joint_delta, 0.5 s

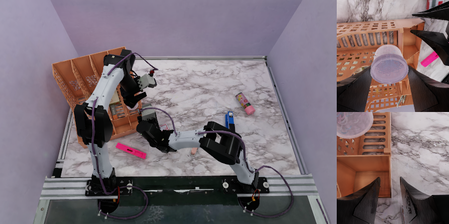R joints 68 124 75 20 44 21, 309 146 54, 88 30 -36, 33 -94 1, 35. L joints -14 113 110 -83 15 60, 360 209 151, 1 -28 -96, -96 -28 8, 60. Camera -146 58 961, 48 -2 -88, -2 -100 2

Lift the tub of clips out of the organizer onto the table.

R525454454481532526499 L452553605465491450479
